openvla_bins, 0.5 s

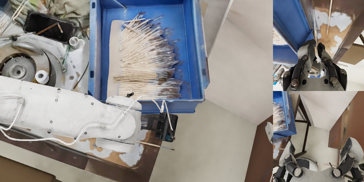R 346 81 734, 16 -53 83, 98 17 -7, 120. L -23 90 911, 5 10 99, -20 98 -9, 3. Camera 1008, 0 -34 -94

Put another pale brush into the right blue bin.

128 128 128 128 128 128 255 142 90 99 126 120 105 0
